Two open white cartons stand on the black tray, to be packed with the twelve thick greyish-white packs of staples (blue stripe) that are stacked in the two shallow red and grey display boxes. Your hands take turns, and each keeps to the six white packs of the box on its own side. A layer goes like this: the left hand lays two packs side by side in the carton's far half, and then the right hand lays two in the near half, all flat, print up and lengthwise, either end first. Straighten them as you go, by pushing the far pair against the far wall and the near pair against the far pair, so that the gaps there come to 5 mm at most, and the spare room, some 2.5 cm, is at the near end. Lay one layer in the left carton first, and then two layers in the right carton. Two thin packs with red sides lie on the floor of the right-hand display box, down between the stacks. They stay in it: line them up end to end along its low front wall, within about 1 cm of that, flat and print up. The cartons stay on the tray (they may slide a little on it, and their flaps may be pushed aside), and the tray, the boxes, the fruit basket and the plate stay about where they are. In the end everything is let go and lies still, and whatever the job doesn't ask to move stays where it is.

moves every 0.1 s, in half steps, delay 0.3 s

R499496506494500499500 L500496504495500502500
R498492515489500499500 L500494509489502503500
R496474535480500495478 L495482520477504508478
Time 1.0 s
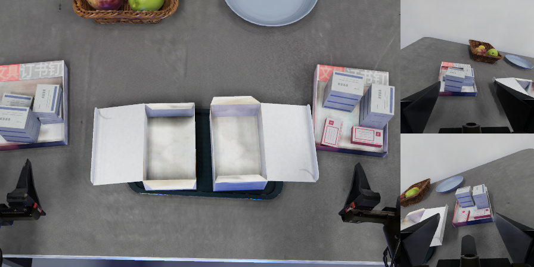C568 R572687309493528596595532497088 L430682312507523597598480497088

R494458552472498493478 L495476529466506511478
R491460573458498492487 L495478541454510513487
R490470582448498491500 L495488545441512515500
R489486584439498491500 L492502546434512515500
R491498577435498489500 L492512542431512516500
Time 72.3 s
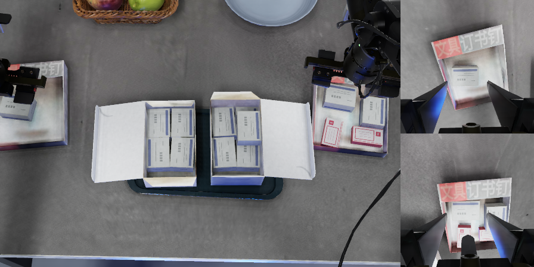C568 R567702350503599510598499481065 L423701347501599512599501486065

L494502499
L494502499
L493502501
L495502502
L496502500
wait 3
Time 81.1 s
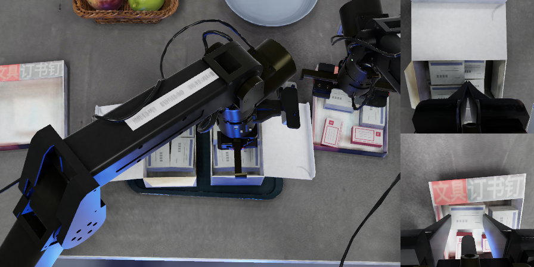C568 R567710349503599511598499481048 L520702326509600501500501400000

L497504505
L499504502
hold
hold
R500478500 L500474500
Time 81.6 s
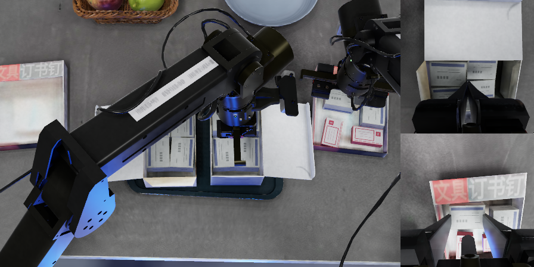C568 R566710349503599511598499481048 L519702329509600501500501400000

R500454500 L500444496
R502416501 L491444495
R500394500 L482464492498498503500
R495408493497494501490 L455484495498494503540
R491432488496490500490 L435486502500490500540
R465468473496464500490 L401486513502484497540
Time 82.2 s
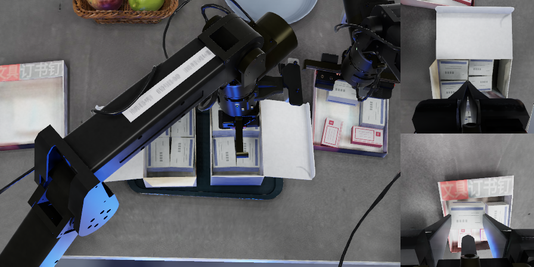C568 R566697350503599512598499481048 L519694329509600501500501400000

R442486465498440499490 L380490517503482495540
R410498451498410499490 L361490518504480493540
R393500446500390500490 L357488518504480493530
R383498443501380503490 L353488516502480492514
R383496443501376503490 L354490514502482492500
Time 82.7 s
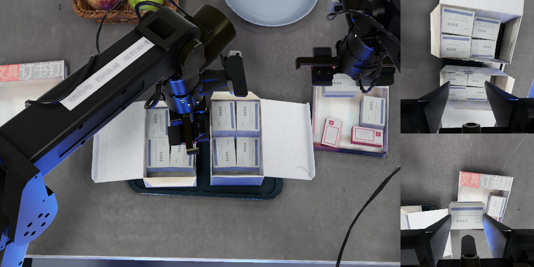C568 R556688343500599510599498513048 L492692331509600502513501401074

R383498443501376503490 L352490513501482494500
R383500438501376503490 L353490511501482494500
R398506445499392502490 L359490510501482494500
R412514452499406502490 L364490508501484494500
R443516470499436502490 L394492504501488494500
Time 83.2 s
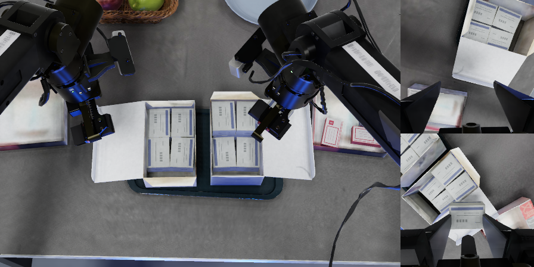C568 R529688329491599505546499589048 L455690335511599505532501405087

R464514482499460502490 L415492500498492495500
R484506496499480502490 L454494497498496495500
R491502500499492502490 L476494498
R495500502 L497496498
R496500500 L504496498
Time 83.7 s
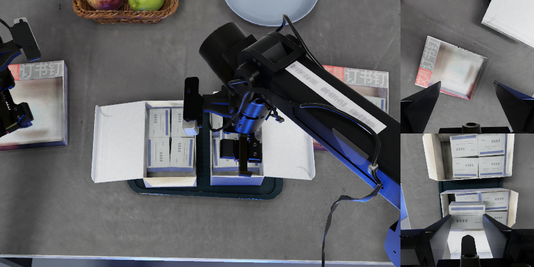C568 R516691323490600500501500600048 L428689338512599508544502410087

L506498497
L506498497
L506498497
L506498497
L505498498
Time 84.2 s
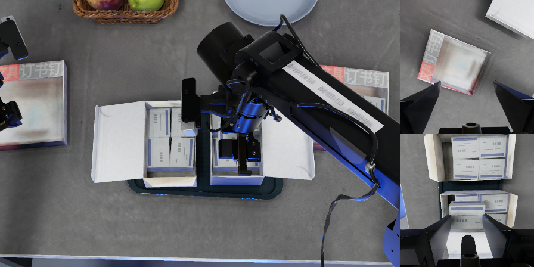C568 R516691323490599500500500600048 L427689338513599508544502410087

L503498499
hold
hold
hold
hold
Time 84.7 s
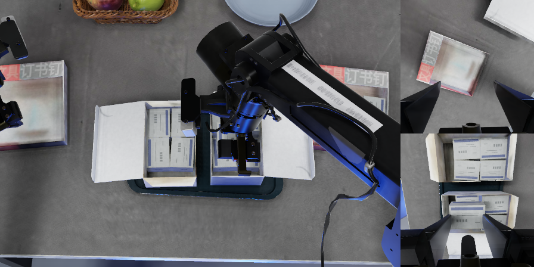C568 R516691323489599499499501600048 L428688338514599508543501410087

R498500499
R496500495
R494512494
R492522493
R495536497
R496546500
R495544502
R494534503
R492520502
R493512501
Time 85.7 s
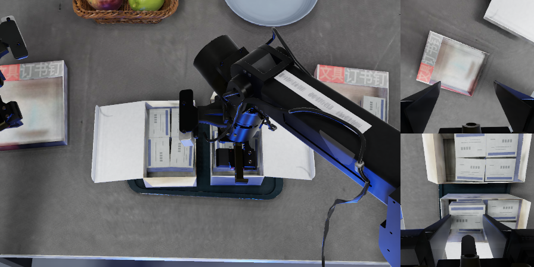C568 R515699321490599499499501600048 L428688338514599508543501410087

R496506500
R497504501
hold
hold
hold
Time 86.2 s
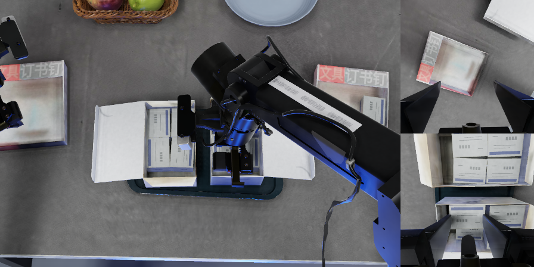C568 R514701322489599499499501600048 L428688338514599508543501410087

hold
R498500499502502501514
R500500500502502501507
R500482500
R502464501
R506466497497500498500
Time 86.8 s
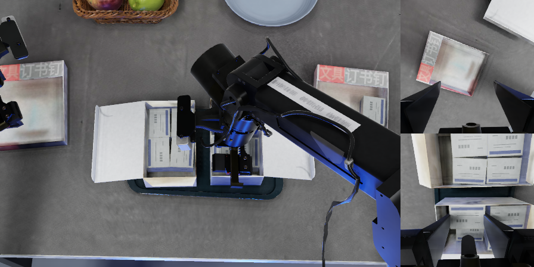C568 R514702322489599500500500600056 L428688338514599508543501410087

R513480489493500496500
R530492476483498490460
R542498466475498488460
R547500462471498486460
R548502460471496486478
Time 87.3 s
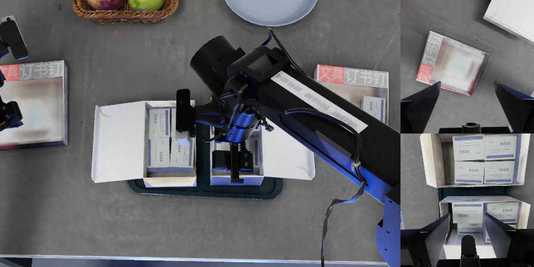C568 R515697321490599497500503600041 L428688338514599508543501410087

R534510473480496491494
R519520483489498496500
R508538491
R505550496
R502544501
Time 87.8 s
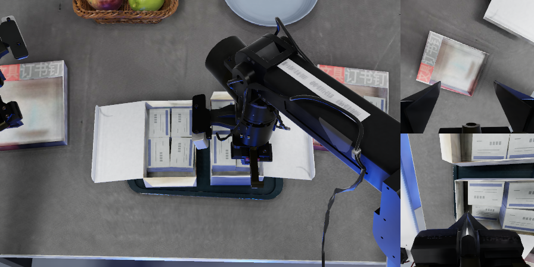C568 R523698315498598480500520598000 L428688338514599508543501410087

R501532503
R502516508
R504508514
R503502511
R503500506
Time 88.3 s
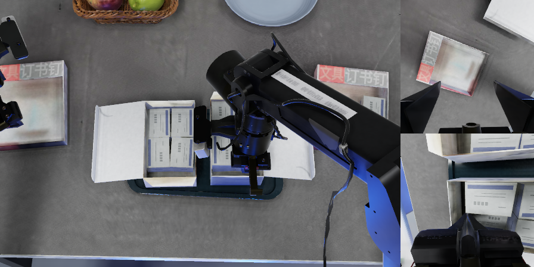C568 R523706315498598480500520598000 L428688338514599508543501410087

R505500503
R503500502
R503500502
R503502502
R504502500
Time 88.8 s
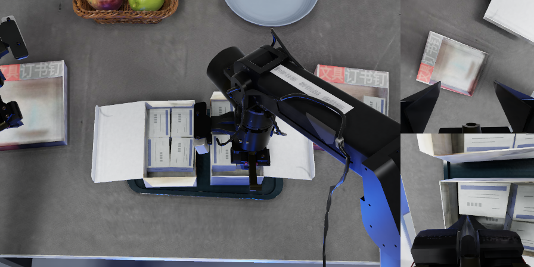C568 R523707316498598479500521598000 L428688338514599508543501410087

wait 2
R502472497
R503442495
R515418502
R529410505503502499500
R568442522504506500540
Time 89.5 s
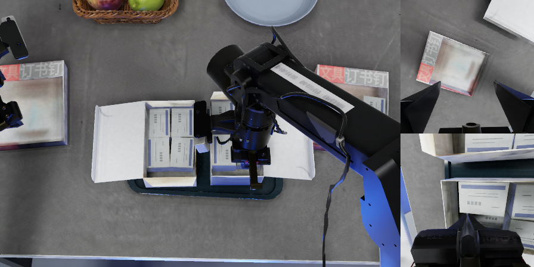C568 R523703317498598479500521598000 L428688338514599508543501410087

R598474537508508502540
R628496554512510502540
R637498562516508504536
R641498568518508505523
R641498568518508505510
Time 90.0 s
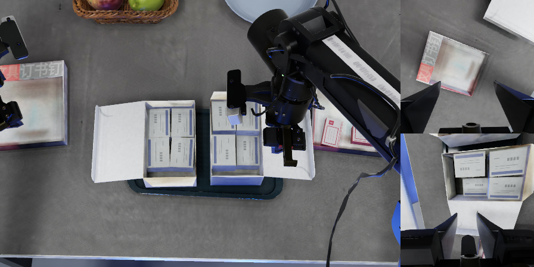C568 R540691324495599484506516599043 L428688338514599508543501410087

R632510563518506505500
R621522562515504506500
R584540546510502506500
R555548533509502505500
R518540517506498506500
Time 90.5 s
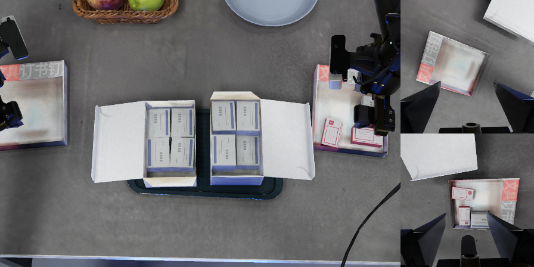C568 R575693339491600498516504599065 L428688338514599508543501410087

R502528508
R493512501
R493506501
R494502499
R494500499
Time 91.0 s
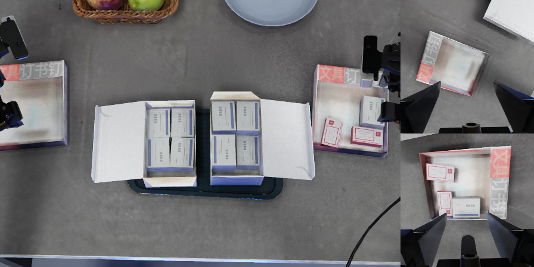C568 R582701343489599502516500599065 L428688338514599508543501410087

R494500499
R494500499
R496500500
hold
hold
hold
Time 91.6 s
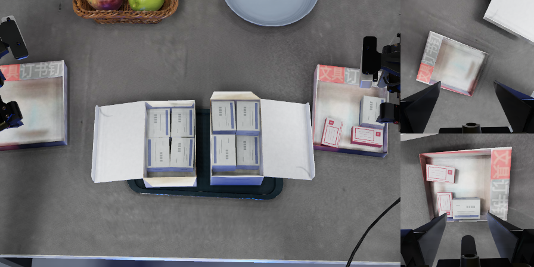C568 R582701343488599502516500599065 L428688338514599508543501410087

hold
R500522500
R500544500
R500546500
R501536503
R500518504
R499512502
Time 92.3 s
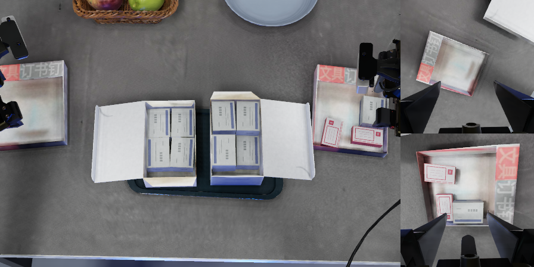C568 R581707343488599501516501599065 L428688338514599508543501410087

R500502500500502500475
R501498498498502499475
R501498498498502499485
R501498498498502499493
R501474498500502500493
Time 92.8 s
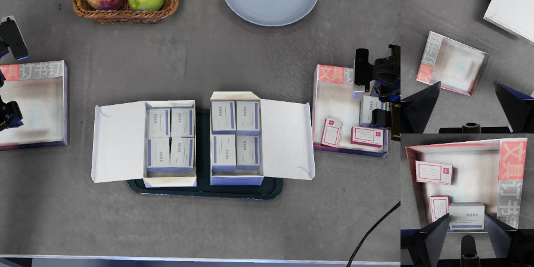C568 R581710343488599502516500599048 L428688338514599508543501410087

R500450500500502500493
R475414491500498500490
R452392480
R409410458498494499490
R382436445497492498490
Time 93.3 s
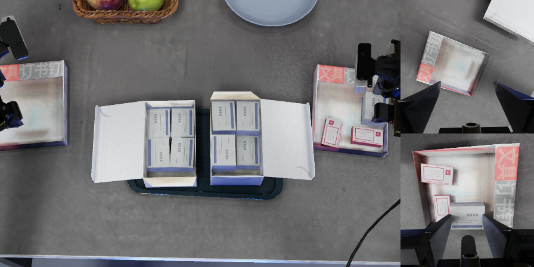C568 R580702344488599502515500599048 L428688338514599508543501410087

R363470438497492498490
R362488440497494498490
R361498444499494497490
R361500449501494498490
R386506458504498498490
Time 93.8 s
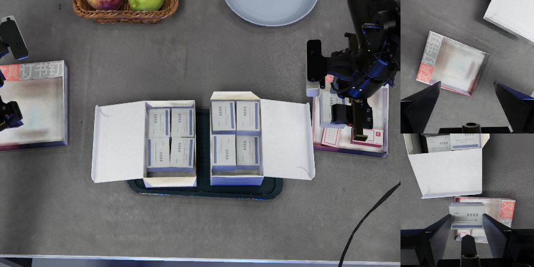C568 R551689332488599499505502600048 L428688338514599508543501410087

R409512469504500498490
R452514487
R480508498
R500502504
R503500506
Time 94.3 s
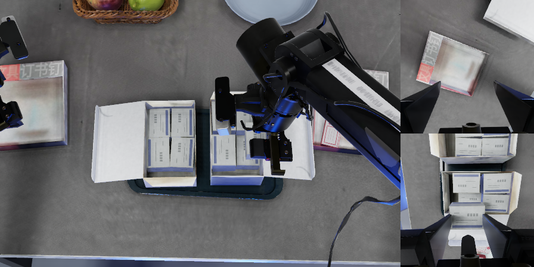C568 R524691321488599498498502600048 L428688338514599508543501410087

R504500505
R504500505
R503500506
R503500506
R502498504
hold
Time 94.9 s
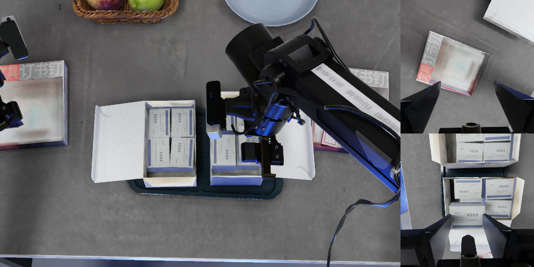C568 R524691322489599499500501600048 L428688338514599508543501410087

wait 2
R497500501
R496498500
R497510498
R497522498
R498538499
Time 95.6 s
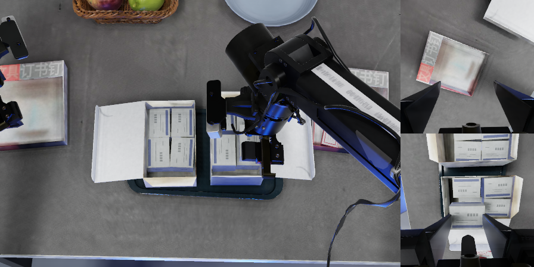C568 R524691322489599500501500600048 L428688338514599508543501410087

R498544499
R498542499
R497534501
R496522502
R499514502
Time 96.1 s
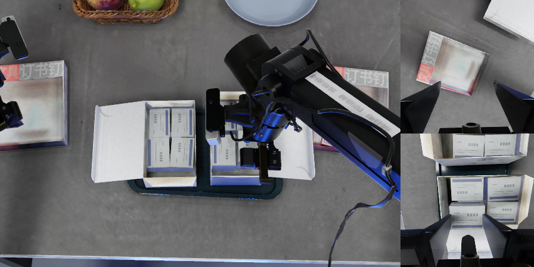C568 R524698322489599500501501600048 L428688338514599508543501410087

R500506500
R501504498
hold
hold
hold
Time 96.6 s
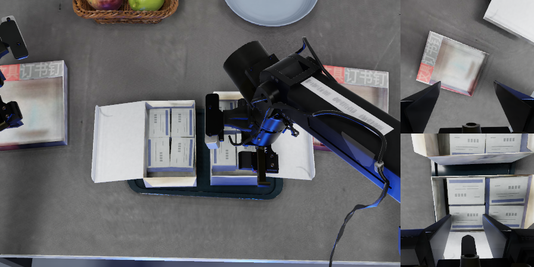C568 R524701322489599500501500600048 L428688338514599508543501410087

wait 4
R498500499499498502514
R498500499499498502508
R498484499
R498468499
R498470495498500499500
R495480488497500498500
R487490474492498493460
